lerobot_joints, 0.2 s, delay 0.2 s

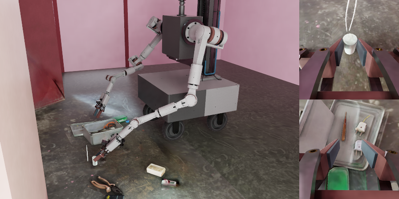R joints 122 -66 -130 -69 32 52 12, 632 -283 95, 52 14 -84, 24 -97 -1, 45. L joints -105 -80 125 -57 -6 19 -16, 760 293 73, 68 -25 -68, -33 -94 2, 27. Torso joints 31. Base. Camera 1011 1710 955, -36 -87 -34, -92 39 0
{"right_j1.pos": 122.4, "right_j2.pos": -65.7, "right_j3.pos": -130.1, "right_j4.pos": -69.1, "right_j5.pos": 31.7, "right_j6.pos": 52.0, "right_j7.pos": 12.2, "right_grip.pos": 57, "left_j1.pos": -104.9, "left_j2.pos": -80.4, "left_j3.pos": 125.4, "left_j4.pos": -57.3, "left_j5.pos": -6.0, "left_j6.pos": 19.0, "left_j7.pos": -16.5, "left_grip.pos": 34, "t1.pos": 30.6, "forward.pos": 0.0, "left.pos": 0.0, "turn_left.pos": 0.0}

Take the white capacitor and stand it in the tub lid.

{"right_j1.pos": 123.3, "right_j2.pos": -64.3, "right_j3.pos": -135.5, "right_j4.pos": -74.9, "right_j5.pos": 43.6, "right_j6.pos": 46.2, "right_j7.pos": -3.2, "right_grip.pos": 57, "left_j1.pos": -120.2, "left_j2.pos": -68.9, "left_j3.pos": 155.1, "left_j4.pos": -63.3, "left_j5.pos": -42.8, "left_j6.pos": 32.1, "left_j7.pos": 3.6, "left_grip.pos": 0, "t1.pos": 30.6, "forward.pos": 0.0, "left.pos": 0.0, "turn_left.pos": 0.1}
